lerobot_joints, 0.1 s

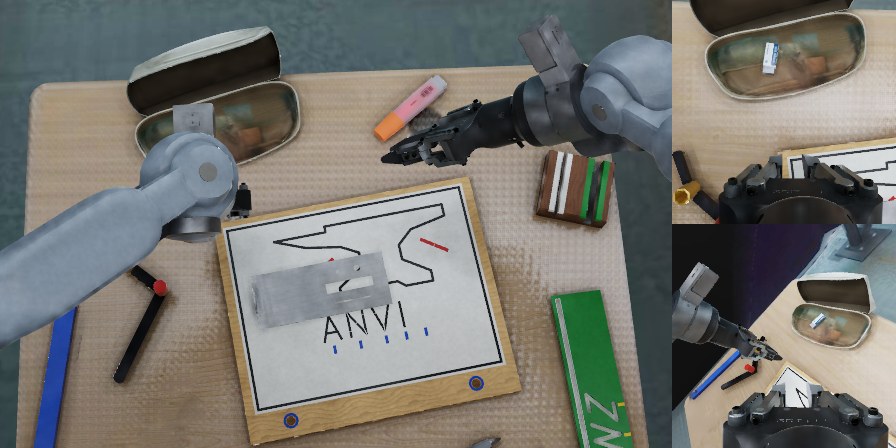R joints 18 47 -75 78 93 -32 -32, 519 -33 220, 3 77 -64, 67 -49 -56, 22. L joints -1 -49 60 -86 -131 31 -58, 503 181 70, 18 -1 -98, 3 -100 1, 22. Camera 110 50 1324, 28 -1 -96, -4 -100 0
{"right_j1.pos": 17.7, "right_j2.pos": 46.6, "right_j3.pos": -74.6, "right_j4.pos": 77.5, "right_j5.pos": 92.7, "right_j6.pos": -31.6, "right_j7.pos": -32.4, "right_grip.pos": 22, "left_j1.pos": -1.5, "left_j2.pos": -48.7, "left_j3.pos": 59.8, "left_j4.pos": -86.4, "left_j5.pos": -131.3, "left_j6.pos": 30.8, "left_j7.pos": -58.0, "left_grip.pos": 21}

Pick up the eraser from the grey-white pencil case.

{"right_j1.pos": 17.7, "right_j2.pos": 46.6, "right_j3.pos": -74.6, "right_j4.pos": 77.5, "right_j5.pos": 92.7, "right_j6.pos": -31.6, "right_j7.pos": -32.4, "right_grip.pos": 23, "left_j1.pos": -3.5, "left_j2.pos": -49.1, "left_j3.pos": 62.4, "left_j4.pos": -83.6, "left_j5.pos": -128.7, "left_j6.pos": 31.2, "left_j7.pos": -53.5, "left_grip.pos": 23}
